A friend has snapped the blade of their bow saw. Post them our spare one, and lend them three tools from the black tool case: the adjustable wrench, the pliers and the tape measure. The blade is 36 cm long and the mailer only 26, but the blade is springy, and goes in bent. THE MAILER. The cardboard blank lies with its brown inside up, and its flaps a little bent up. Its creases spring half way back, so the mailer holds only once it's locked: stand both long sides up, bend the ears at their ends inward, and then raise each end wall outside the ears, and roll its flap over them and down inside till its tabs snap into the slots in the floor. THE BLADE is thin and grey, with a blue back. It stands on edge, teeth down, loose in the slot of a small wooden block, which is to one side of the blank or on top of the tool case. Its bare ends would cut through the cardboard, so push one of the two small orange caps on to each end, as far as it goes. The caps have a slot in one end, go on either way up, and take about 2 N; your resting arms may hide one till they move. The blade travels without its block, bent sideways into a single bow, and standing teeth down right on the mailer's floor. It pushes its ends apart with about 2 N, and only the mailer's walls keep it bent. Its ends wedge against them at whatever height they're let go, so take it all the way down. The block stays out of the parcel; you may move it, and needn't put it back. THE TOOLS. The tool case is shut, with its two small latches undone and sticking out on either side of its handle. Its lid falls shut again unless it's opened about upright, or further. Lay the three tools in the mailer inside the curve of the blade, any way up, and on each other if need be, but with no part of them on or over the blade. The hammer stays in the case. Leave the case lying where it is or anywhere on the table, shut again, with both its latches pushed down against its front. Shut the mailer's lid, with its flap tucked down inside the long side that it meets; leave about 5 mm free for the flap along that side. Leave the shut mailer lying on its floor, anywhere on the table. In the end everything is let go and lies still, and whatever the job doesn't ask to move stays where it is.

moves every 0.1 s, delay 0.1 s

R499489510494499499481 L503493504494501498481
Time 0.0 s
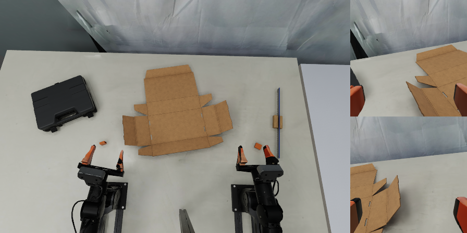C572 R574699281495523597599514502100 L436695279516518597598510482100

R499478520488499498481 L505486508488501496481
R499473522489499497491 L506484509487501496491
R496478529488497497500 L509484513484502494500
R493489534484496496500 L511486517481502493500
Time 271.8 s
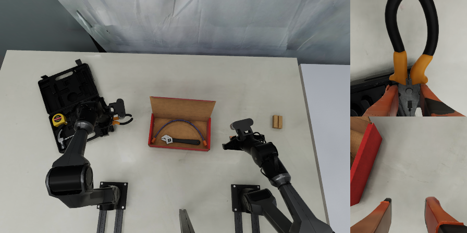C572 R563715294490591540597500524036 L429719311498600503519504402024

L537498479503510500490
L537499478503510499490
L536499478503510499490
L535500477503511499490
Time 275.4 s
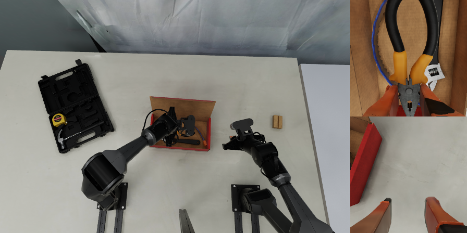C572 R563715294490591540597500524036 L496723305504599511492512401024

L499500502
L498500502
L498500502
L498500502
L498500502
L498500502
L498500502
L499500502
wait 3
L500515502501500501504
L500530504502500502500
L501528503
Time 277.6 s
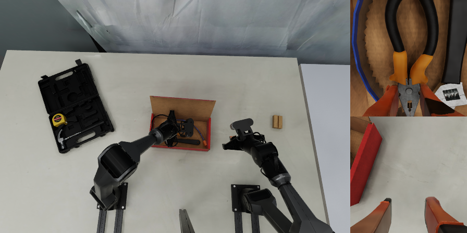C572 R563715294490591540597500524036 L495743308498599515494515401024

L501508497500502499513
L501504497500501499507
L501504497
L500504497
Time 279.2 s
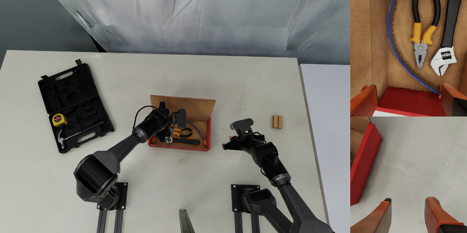C572 R563715294490591540597500524036 L485719311504599516504516401071

L468487502499488499500
L463484502500486499500
L472489500500489499500
L472490499500489499500
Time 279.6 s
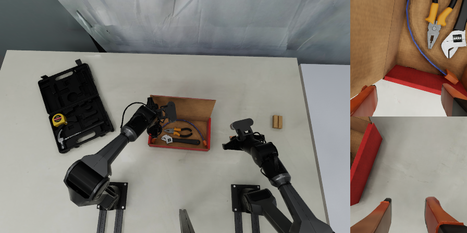C572 R563715294490591540597500524036 L475713314503598518518517403071

L467489498500488499500
L461486498500486499500
L471490497499489499500
L471491494499489499500
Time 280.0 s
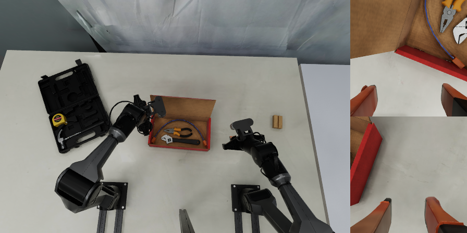C572 R563715294490591540597500524036 L465708315502598521531519407071

L467490493500488499500
L462488492500486499500
L460488490500484498500
L459489487500483498500
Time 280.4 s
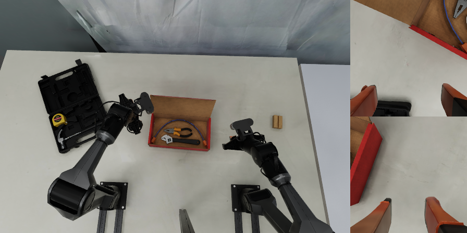C572 R563715294490591540597500524036 L453703314500597523545520413071

L462491486500484498500
L463492484500484498500
L463493482500483498500
L466494482500484498500
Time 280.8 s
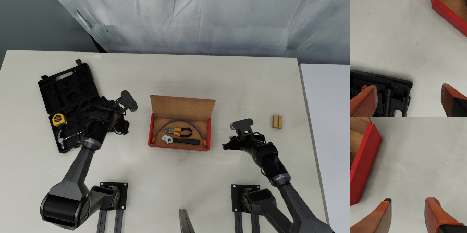C572 R563715294490591540597500524036 L440699311497597525561522424071

L466496481500484497500
L465498479500483497500
L471499480500485497500
L471502480500484497500
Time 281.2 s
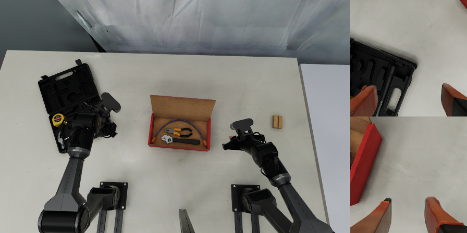C572 R563715294490591540597500524036 L427696305493596526575522437071

L468505479500482496500
L475506483500485497500
L474511488499484496500
L471515493499482494500
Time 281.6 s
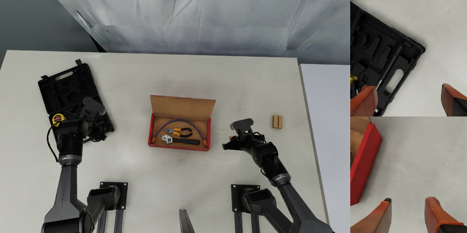C572 R563715294490591540597500524036 L417697300491596525586520452071

L477514496500486495500
L478518506500487495500
L476522514499487494500
L473524519499486494500
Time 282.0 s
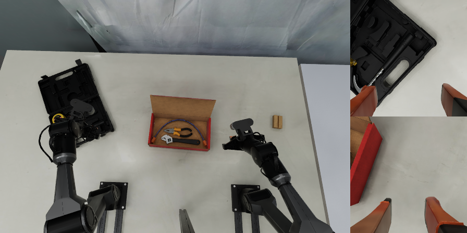C572 R563715294490591540597500524036 L409700300491597523593516466071

L471522523500486494500
L470520526501486495500
L469520527501485495500
L479515519501490496500
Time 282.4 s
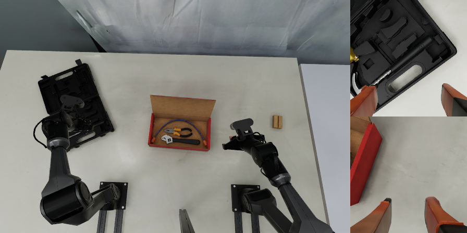C572 R563715294490591540597500524036 L397708308494598519598510484071

L478515518501489497500
L474516519501488497500
L469519521502485496500
L477515515502489497500
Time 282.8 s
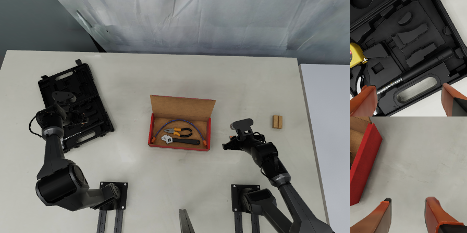C572 R563715294490591540597500524036 L389714313494598517600506497071

L476514514502489497500
L472515514502487497500
L467518515502485497500
L464519513501483497500
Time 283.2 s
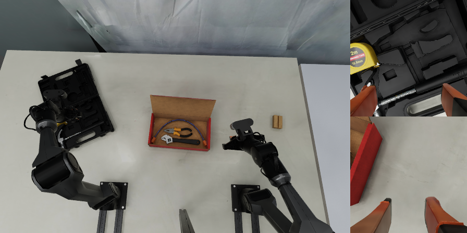C572 R563715294490591540597500524036 L381718317495598517600504509071

L464518511501483498500
L467517509502485498500
L477512505501489499500
L481510504501491499500
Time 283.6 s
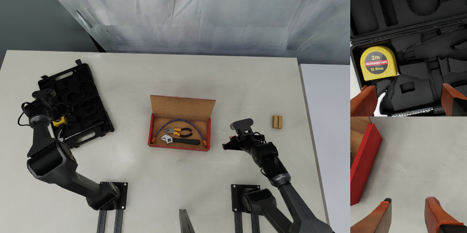C572 R563715294490591540597500524036 L369724320494599516596501528071

L482508503501492499500
L483508502501493499500
L485508500501494499500
L489507500500495500500
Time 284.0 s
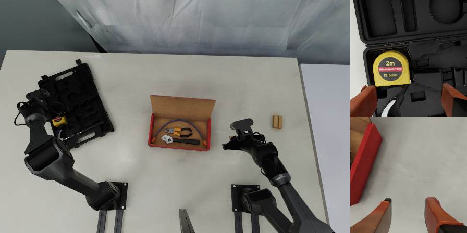C572 R563715294490591540597500524036 L363727321494598516593500536071

L491506500500496500500
L492505501501496500500
L491505501501496500500
L491505501500496500500
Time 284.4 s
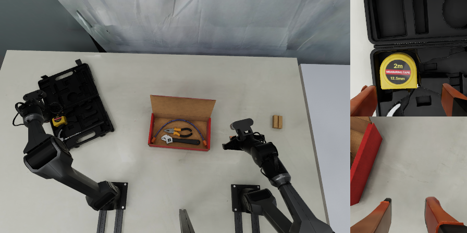C572 R563715294490591540597500524036 L360728321493598516591499541071

L493505501
L496504501
L498503500
L499502500
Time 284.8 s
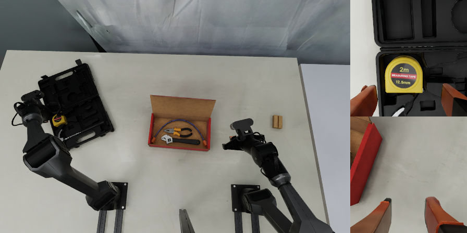C572 R563715294490591540597500524036 L358729321493598516590499543071

L500502499
L500502499
L500502499
L500502499
L500502499
L501502500
L501502500
L501502500
hold
L501502500
L497515499495501497496
L494528498489502494500
L495527498491502495500
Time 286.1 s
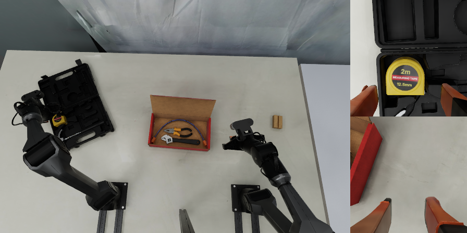C572 R563715294490591540597500524036 L357731321494599514590499543069

L498520497494501497500
L500512498
L499509500
L499509501
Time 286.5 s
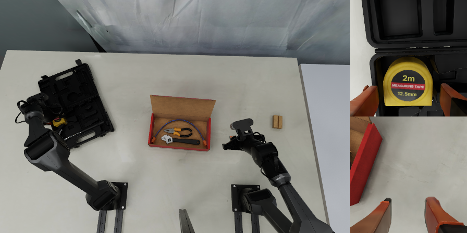C572 R563715294490591540597500524036 L357739320499600506591499543068

L499510501
L500509501501501501494
L501508500500501500494
L502508499500501499488
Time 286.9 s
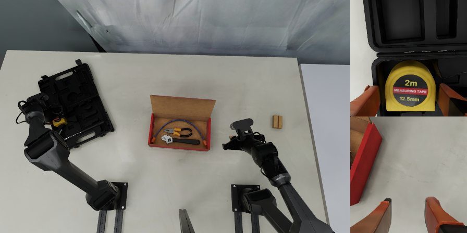C572 R563715294490591540597500524036 L356739321496600507591500542063

L503508499500501499488
L503508499499500499488
L503508498499500498488
L504508498499500498494
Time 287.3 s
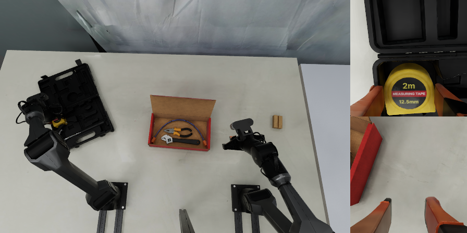C572 R563715294490591540597500524036 L356739321496600508591500542055

L503508498499501499494
L503508498499501499494
L504508498499501498504
L503501498
L503495498
L503490498
L503484499
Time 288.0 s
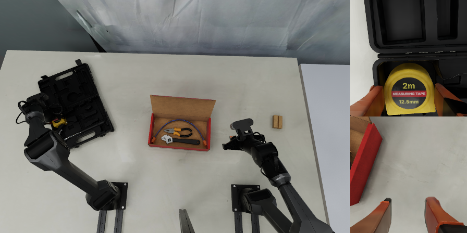C572 R563715294490591540597500524036 L356739321496600507591500542055

L503477499501500500500
L502471500504500502500
L501468500505500503500
L501468500505500504500
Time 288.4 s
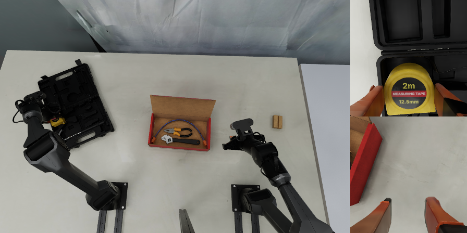C572 R563715294490591540597500524036 L356732321495599509591501542055

L502478499504500502500
L503488499
L502494498
L502496499
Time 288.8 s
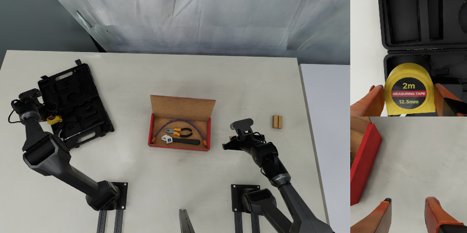C572 R563715294490591540597500524036 L356728321493599512591502542055

L502496499
L503496499
L503496499
L503496499
L502496500
L502496500
L502496500
L502496500
L501496499
L501497499
L502497500
L515491503
L529485506502500500500
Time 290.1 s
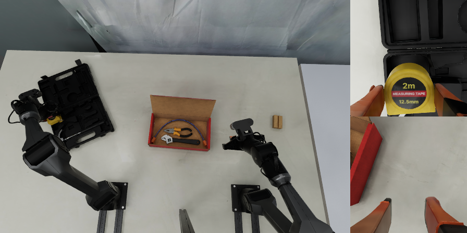C572 R563715294490591540597500524036 L356727320493599512591501542055

L539481509
L531485509
L530486507502500500500
L534486504
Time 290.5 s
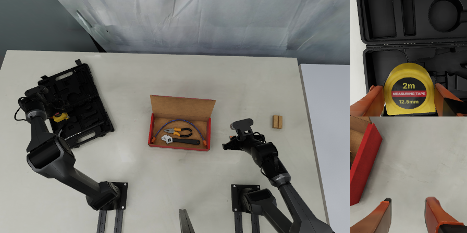C572 R563715294490591540597500524036 L367722323493599514591500542055

L540484503502500499500
L530487504
L531487502502501500500
L535487500502501500500
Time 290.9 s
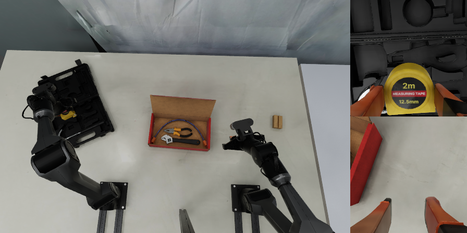C572 R563715294490591540597500524036 L376719324494599516591499542055

L541485499502501499500
L531488501
L530489499502502500500
L535489496
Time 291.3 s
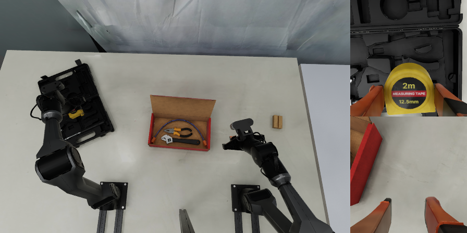C572 R563715294490591540597500524036 L388714324495598518591498541055

L541487495502502499500
L531489497
L530490495502502500500
L535490492502503499500
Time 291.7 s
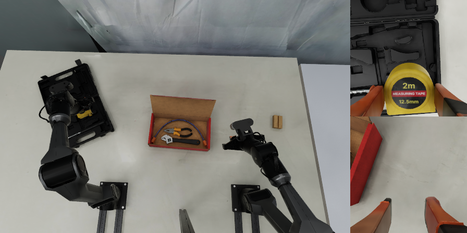C572 R563715294490591540597500524036 L399711323495598520592496539055

L541489491502504499500
L530492493501503500500
L530493492501503499500
L534493489501504499500
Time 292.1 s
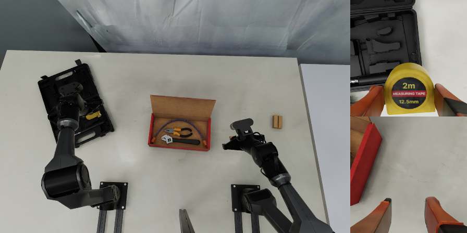C572 R563715294490591540597500524036 L409708321497597522593495536055

L540491487502505499500
L530493490501503500500
L529494489501504500500
L533495486501505499500
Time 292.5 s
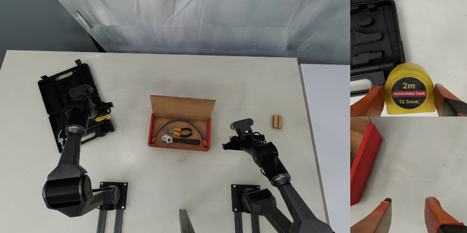C572 R563715294490591540597500524036 L421705317499597524595493531055

L539494484501507499500
L528495488501505499500
L529496488500505500500
L533497486500506500500
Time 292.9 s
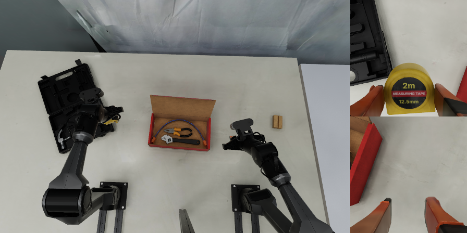C572 R563715294490591540597500524036 L432704313502597525597492525055

L540497484500508500500
L528498488500506500500
L528499489500507500500
L533499488500508500500
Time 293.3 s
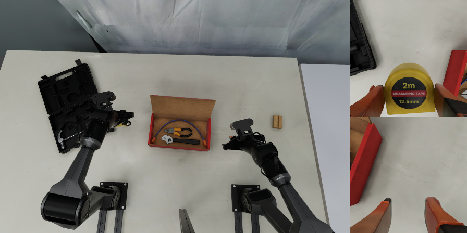C572 R563715294490591540597500524036 L443703309504597525598491517055

L540499486500510500500
L528499490500507500500
L528501492500507501500
L533502492499509501500
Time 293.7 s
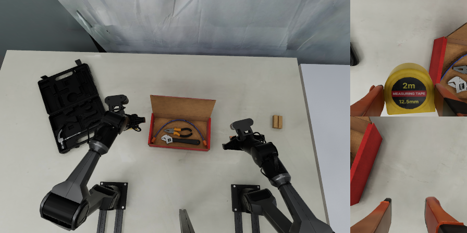C572 R563715294490591540597500524036 L453703306507597525599491508055

L541503491499511502500
L530502495499508501500
L530503497500507502500
L535504498500508502500
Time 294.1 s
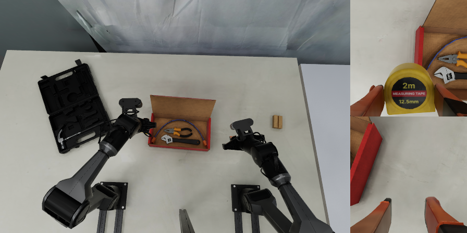C572 R563715294490591540597500524036 L464704303508597523600492498055

L542506498500509503500
L530504499500507502500
L530506499500506502500
L534508498500507502500
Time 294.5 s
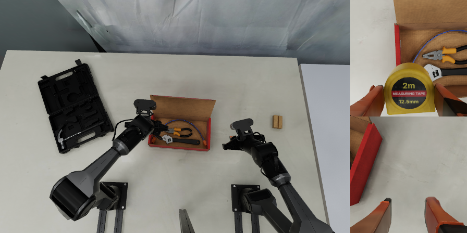C572 R563715294490591540597500524036 L475706303508597521599494489055

L541510497500509503500
L530507498500507502500
L530508499501506502500
L534511498501506502500
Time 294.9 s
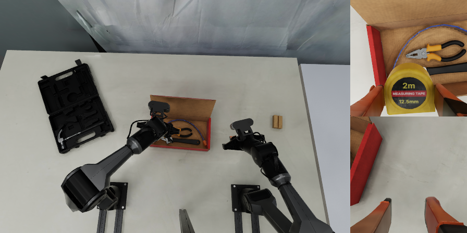C572 R563715294490591540597500524036 L486710301507598520598497481055

L541514496501507503500
L530510497501506502500
L530511497501505501500
L533514496501506501500
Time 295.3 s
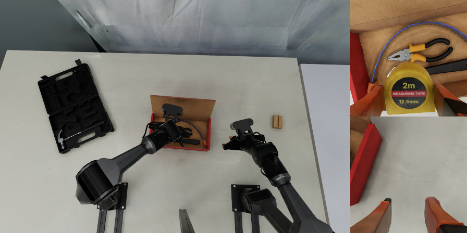C572 R563715294490591540597500524036 L496715300505598519597500475055

L539518495501507502500
L530513496502506501500
L517517500499503501500
L508523505496501501500
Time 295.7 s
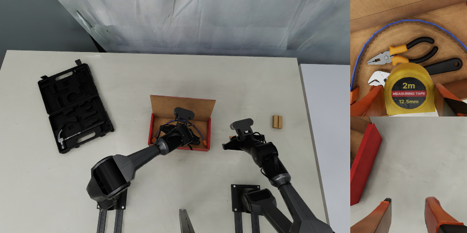C572 R563715294490591540597500524036 L505721298503598517595503469055

L505519505497501500500
L504519505496501500500
L504518505496501500500
L504519505496501500500
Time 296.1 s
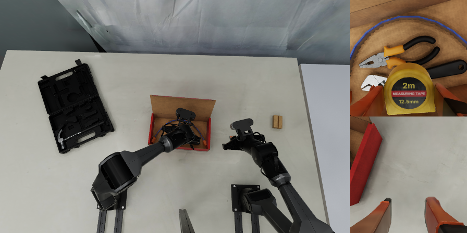C572 R563715294490591540597500524036 L505728299501599512595503469055

L504514504
L504511503
L505510503
L504510502
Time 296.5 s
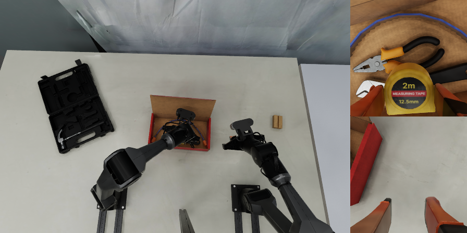C572 R563715294490591540597500524036 L506732300501599510595503468055

L502509501
L501509500
L500510500
L500511500
